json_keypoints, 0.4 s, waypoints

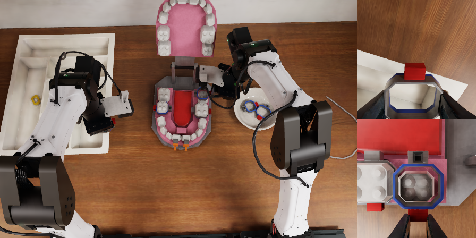R 435 -101 85, 2 38 -92, 100 -8 0, 16. L 337 230 106, 3 -3 -100, -94 -33 -2, 47. Camera 32 30 906, 36 -2 -93, -3 -100 1
{"right": {"points": [432.2, -146.5, 196.0, 417.5, -99.6, 85.0, 453.0, -102.3, 84.9]}, "left": {"points": [333.3, 233.9, 226.1, 304.9, 219.4, 105.7, 368.3, 241.4, 106.8]}}

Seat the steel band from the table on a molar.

{"right": {"points": [430.9, -146.5, 193.2, 423.2, -101.8, 81.7, 443.3, -103.3, 81.5]}, "left": {"points": [253.0, 94.8, 239.1, 241.9, 68.0, 119.3, 276.7, 111.7, 119.3]}}
